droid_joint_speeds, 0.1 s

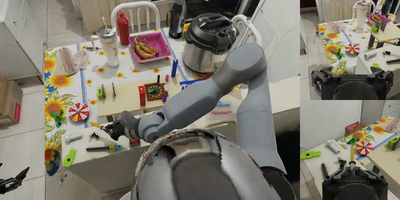R joints -147 -71 90 122 113 -3 41, 395 153 210, 46 61 -65, 79 -61 -1, 10. L joints 143 -53 -112 -120 -52 35 52, 293 468 295, 73 -30 -61, -37 -93 2, 102. Camera 4 48 1019, 51 -13 -85, -25 -97 0

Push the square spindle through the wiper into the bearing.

[-0.02, 0.00, 0.02, -0.01, 0.00, -0.01, 0.00, 1.00, 0.00, 0.00, 0.00, 0.00, 0.00, 0.00, 0.00, 0.00]
